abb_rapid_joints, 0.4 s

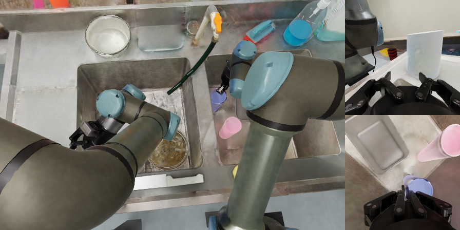R joints 76 -41 102 -149 -88 -59, 605 -257 130, -6 6 -100, -70 70 8, 6. L joints 61 -64 119 -78 -71 17, 293 337 345, -60 71 -37, 79 60 -14, 88. Camera 163 59 1175, 31 -7 -95, -10 -99 4
T_ROB_R: MoveAbsJ [75.7,-40.6,102.5,-148.7,-87.8,-58.9], vmax, fine, tool0;
T_ROB_R: g_MoveTo 6.0;
T_ROB_L: MoveAbsJ [60.8,-64.5,119.4,-78.4,-71.5,17.4], vmax, fine, tool0;
T_ROB_L: g_MoveTo 87.6;

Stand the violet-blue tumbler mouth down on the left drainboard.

T_ROB_R: MoveAbsJ [75.7,-42.4,102.9,-147.3,-87.8,-58.8], vmax, fine, tool0;
T_ROB_R: g_MoveTo 0.3;
